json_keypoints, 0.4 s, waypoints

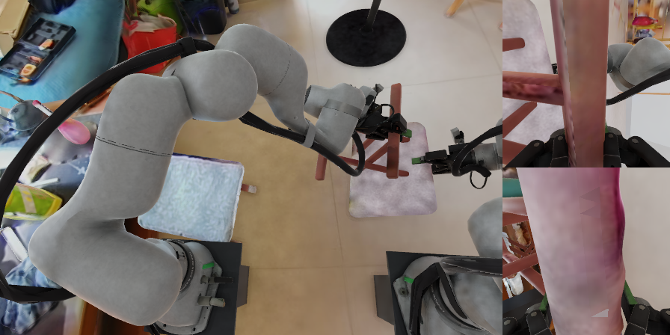R 414 -409 137, 6 87 -49, -9 -49 -87, 75. L 436 -307 335, -12 -87 -48, -9 -47 88, 31. Camera 4 -5 1130, 37 20 -91, 8 -98 -18
{"right": {"points": [406.9, -512.7, 196.5, 418.2, -385.5, 178.5, 409.9, -431.7, 96.2]}, "left": {"points": [449.8, -202.5, 392.7, 433.4, -318.7, 357.1, 437.7, -294.8, 312.8]}}

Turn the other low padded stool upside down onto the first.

{"right": {"points": [409.4, -512.2, 198.3, 422.0, -381.1, 187.2, 412.1, -435.1, 91.0]}, "left": {"points": [450.7, -203.9, 391.7, 434.8, -312.3, 341.7, 436.3, -302.6, 324.3]}}
